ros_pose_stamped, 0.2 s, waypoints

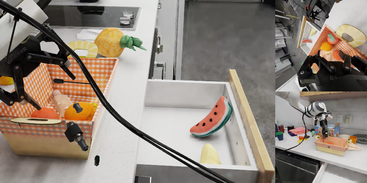R 635 -35 309, -34 -43 -84, 53 65 -55, 77. Camera 299 403 607, 32 -81 -49, -93 -37 0
pose: {position: {x: 0.6347, y: -0.0353, z: 0.3093}, orientation: {x: -0.322, y: -0.902, z: 0.270, w: 0.095}}
gripper: {position: 0.0767}

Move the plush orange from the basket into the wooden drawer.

pose: {position: {x: 0.6373, y: -0.0356, z: 0.3081}, orientation: {x: -0.321, y: -0.903, z: 0.271, w: 0.094}}
gripper: {position: 0.0765}
